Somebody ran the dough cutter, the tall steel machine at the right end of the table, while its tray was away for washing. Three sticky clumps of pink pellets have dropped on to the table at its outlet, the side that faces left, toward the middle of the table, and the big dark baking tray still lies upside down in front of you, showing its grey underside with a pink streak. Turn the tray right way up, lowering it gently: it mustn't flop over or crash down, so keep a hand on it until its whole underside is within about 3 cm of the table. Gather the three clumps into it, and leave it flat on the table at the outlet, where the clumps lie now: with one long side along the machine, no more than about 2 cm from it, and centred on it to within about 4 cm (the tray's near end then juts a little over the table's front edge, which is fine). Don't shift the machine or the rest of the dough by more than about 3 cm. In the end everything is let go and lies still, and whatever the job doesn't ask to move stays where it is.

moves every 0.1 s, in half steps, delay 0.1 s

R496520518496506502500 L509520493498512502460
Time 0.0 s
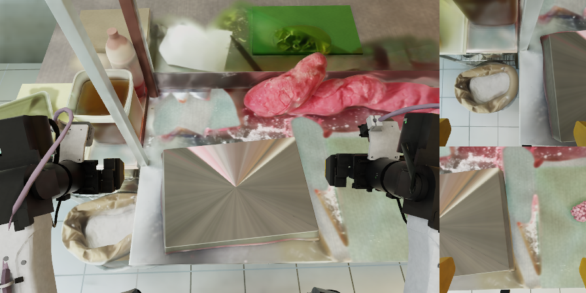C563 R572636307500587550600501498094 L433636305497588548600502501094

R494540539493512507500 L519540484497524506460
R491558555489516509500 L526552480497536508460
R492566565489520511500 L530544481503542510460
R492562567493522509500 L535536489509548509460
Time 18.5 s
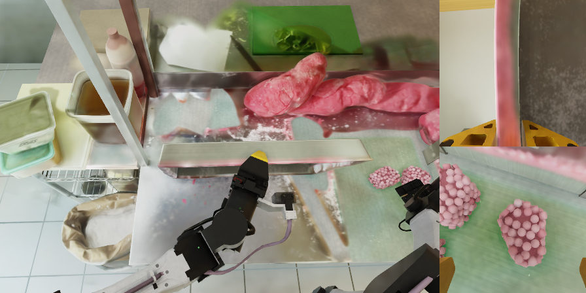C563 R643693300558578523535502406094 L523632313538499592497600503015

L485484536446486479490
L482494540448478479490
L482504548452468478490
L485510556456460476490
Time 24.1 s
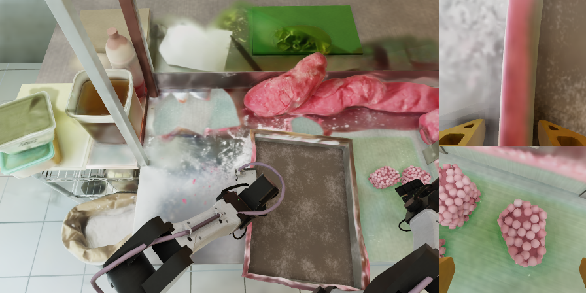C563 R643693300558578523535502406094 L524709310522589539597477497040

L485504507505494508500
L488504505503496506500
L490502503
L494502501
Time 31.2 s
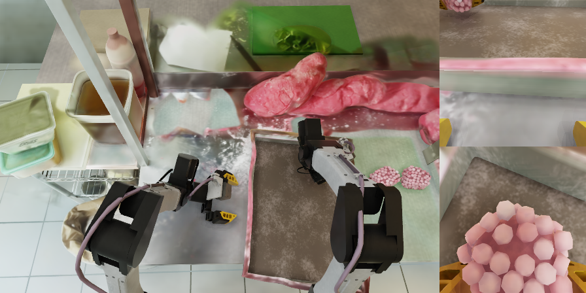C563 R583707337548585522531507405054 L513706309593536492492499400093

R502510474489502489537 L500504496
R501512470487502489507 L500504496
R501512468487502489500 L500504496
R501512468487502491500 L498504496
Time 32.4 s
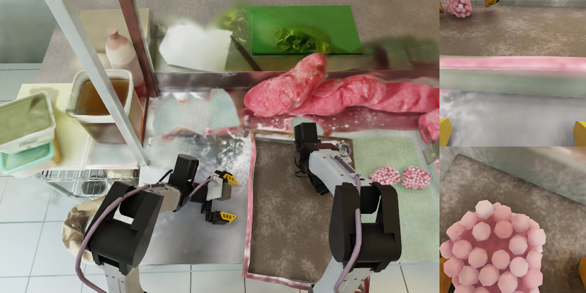C563 R584708333553583518530502405094 L512706309593536492492498400093

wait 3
R500466504
R501434508
R505402514
R512374523506500501500
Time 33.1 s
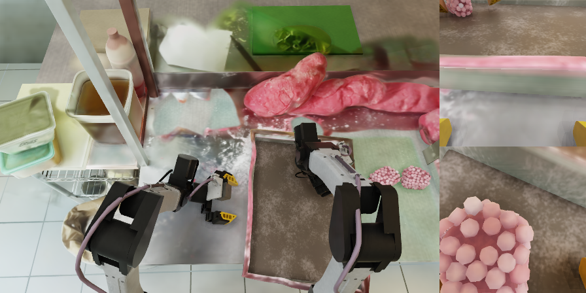C563 R584705332553583514530497405094 L512706309593536492493498400093

R537382513508500503500
R562394498509502505500
R565418490507500505500
R574442491505500508500
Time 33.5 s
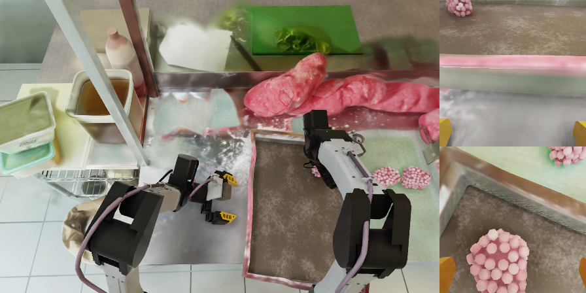C563 R589695333554583513528497404094 L512706309593536492493498400093

R572458495507496509500
R570462502511496509500
R576464501513496509500
R575466505515494509500
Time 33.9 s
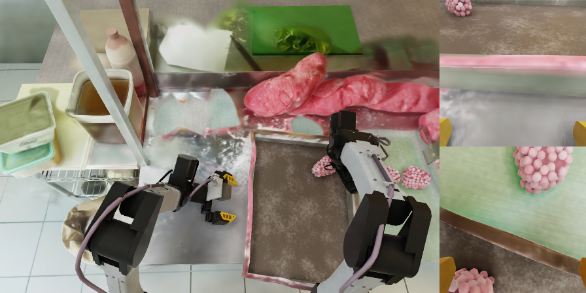C563 R601695328551586507525493403094 L512706309593536492492498400093

R571466510517494507500
R550464516518492504500
R542466520518492502500
R536468521518492502500
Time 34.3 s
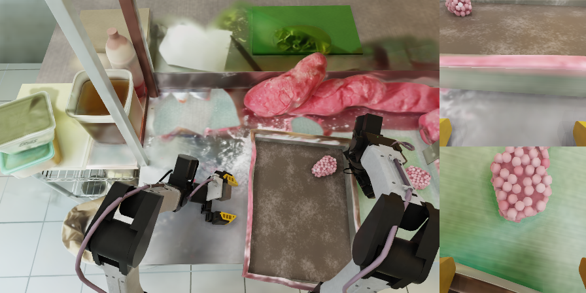C563 R611696325548587505524492403094 L512706309593536492492498400093

R540468518518494502500
R542468516518496502500
R536468519518496502500
R528470524518494500500
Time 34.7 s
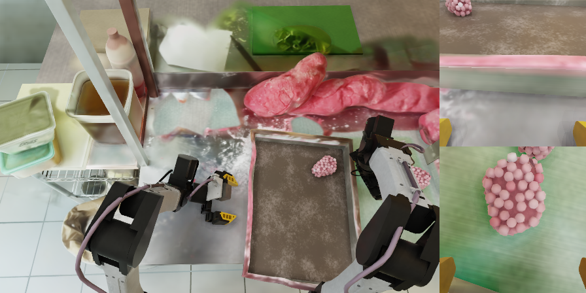C563 R616696324547588505524493403094 L512706309593536492492498400093

R526470526518494500500
R528470526518496500500
R530470523518496500500
R528470526518498498500
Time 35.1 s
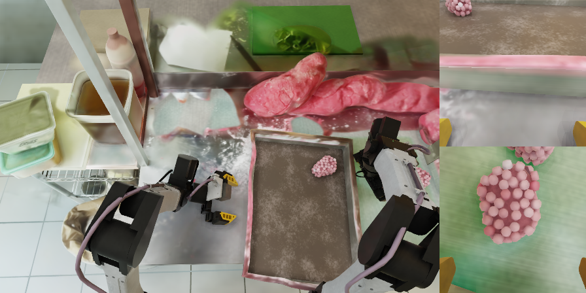C563 R618696323546589506525493403094 L512706309593536492492498400093

R523470528518496498500
R519470530518496498500
R517470531518496498500
R517470531518496498500
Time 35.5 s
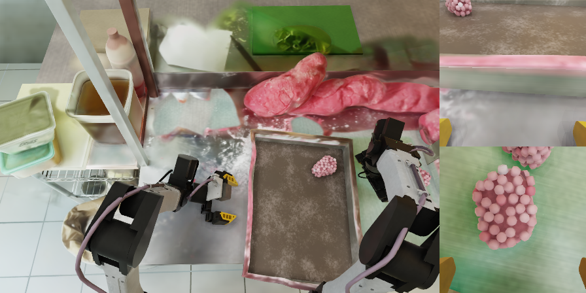C563 R619696323545589506525493403094 L512706309593536492492498400093

R517470531518498498500
R517470531518498498500
R517470527518498498500
R512474523514498497500
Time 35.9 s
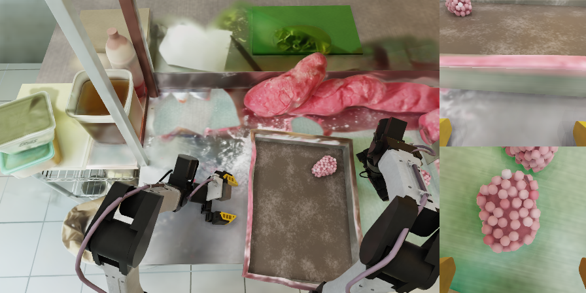C563 R620696324545589508525496403094 L512706309593536492492498400093

R505480514510498497500
R501482508506498497500
R500484504
R500486502
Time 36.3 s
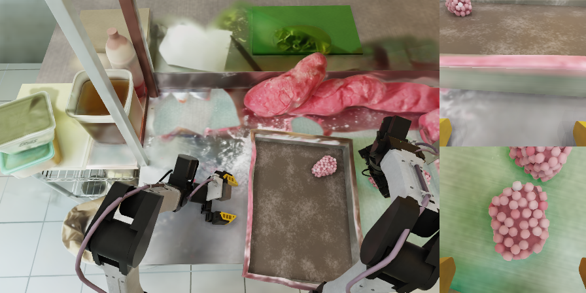C563 R621695326545588512526500404094 L512706309593536492492498400093

R500488500
R500492500
hold
hold
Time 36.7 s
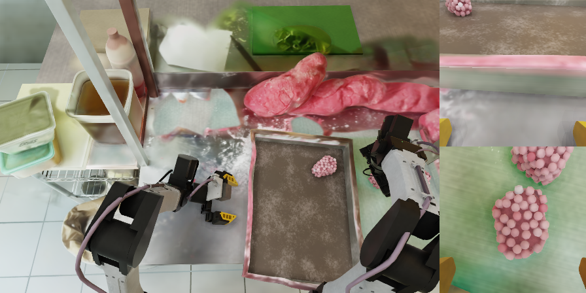C563 R621693327546588514527501404094 L512706309593536492492498400093

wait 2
R514520501
R528540503
R541558504
R545578504
R536598503492500505500
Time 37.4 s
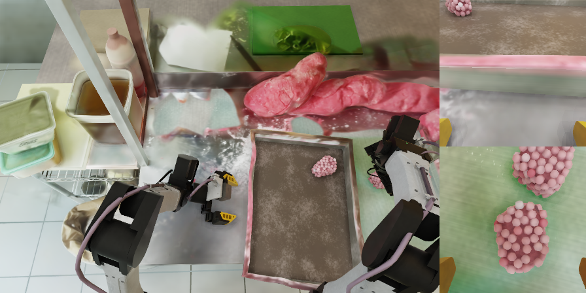C563 R626692328548586517526504404094 L512706309593536492492498400093

R528606501491498507500
R520602500491498507500
R518600498493498507500
R509586493491498507460
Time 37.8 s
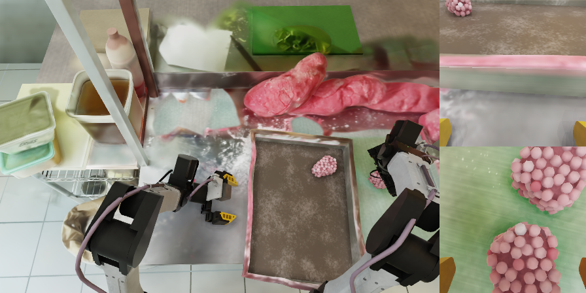C563 R632700330548586517526504403094 L512706309593536492492498400093

R501574490491500507460
R493564485489500507460
R491562485489500507460
R491562485489500507460
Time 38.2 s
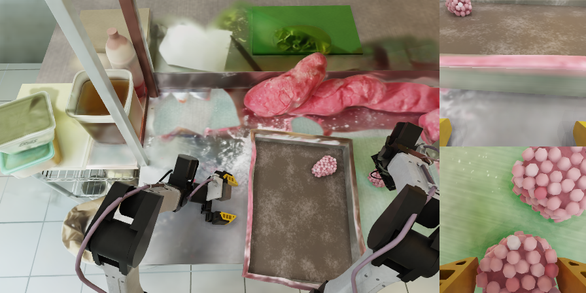C563 R633703330549586517526505404056 L512706309593536492492498400093

R491560485491500507460
R491560487491500507460
R489522485491502507490
R487484485490506505490
R480450480490508505490
R474416476490512503490
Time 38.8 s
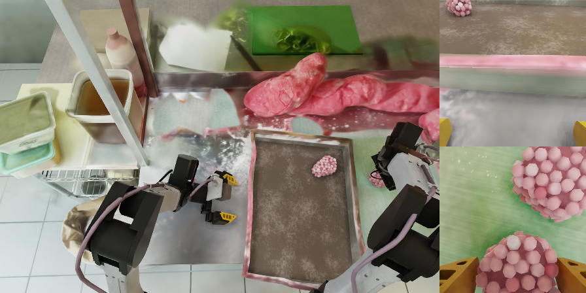C563 R633702329547587515525503403056 L512706309593536492492498400093

R451398468496516498490
R426384461499518492490
R411400452501516490490
R410424442501516488490
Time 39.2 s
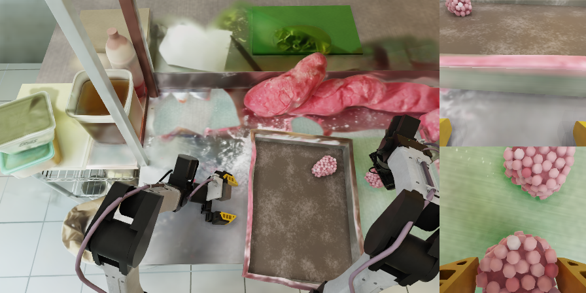C563 R625694328547588512522501402056 L512706309593536492492498400093

R420460433497518490490
R425480431493520493490
R426482433495520492490
R428476438499518490490
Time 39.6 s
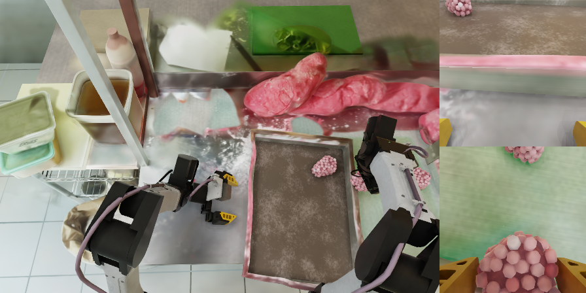C563 R612690322549587510518501402056 L512706309593536492492498400093

R424476433499516490490
R424478433497518490490
R427480432497518490490
R431488432497518490490
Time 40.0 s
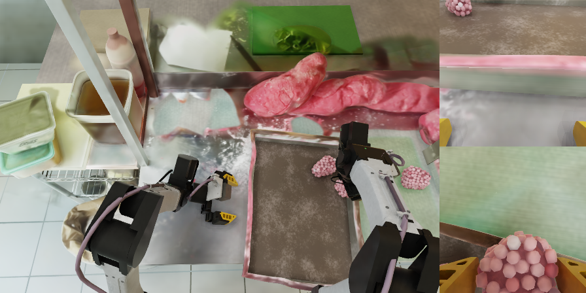C563 R599690317550586509515502401056 L512706309593536492492498400093

R433496428497520488490
R441500429497520488490
R452514436497518488490
R465524443499516488490
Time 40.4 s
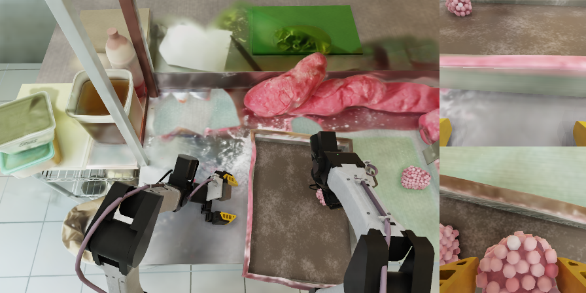C563 R584694311551586506510501400055 L512706309593536492492498400093

R483514451499512488490
R493516467501510488490
R502516480503508488490
R502522482503506488490
